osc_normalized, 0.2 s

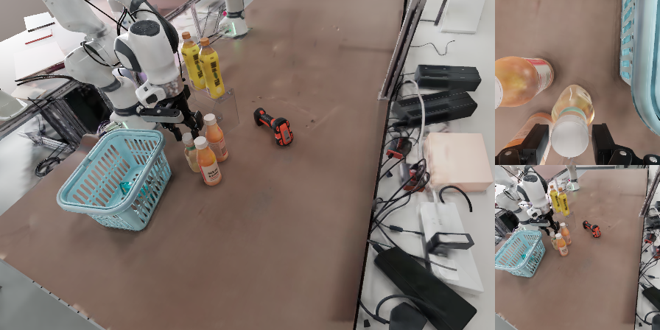R 384 -125 150, 0 0 -100, -98 -20 0, 45. Camera 874 -607 718, -33 57 -75, 92 38 -11

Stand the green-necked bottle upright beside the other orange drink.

[-0.005, -0.010, 0.124, -0.004, -0.003, 0.001, -0.99]
